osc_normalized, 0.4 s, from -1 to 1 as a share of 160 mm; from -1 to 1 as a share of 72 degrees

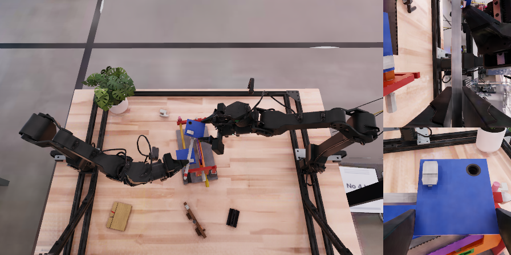R 78 -19 210, 13 85 -51, 99 -16 -2, 64. L -43 41 203, 35 -91 -23, -3 -26 97, 8. Camera -303 8 1029, 43 1 -90, 1 -100 -1

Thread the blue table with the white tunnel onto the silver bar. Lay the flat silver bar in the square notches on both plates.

[-0.039, 0.003, -0.005, 0.000, 0.000, 0.000, 0.43, 0.000, 0.000, 0.000, 0.000, 0.000, 0.000, 1.00]
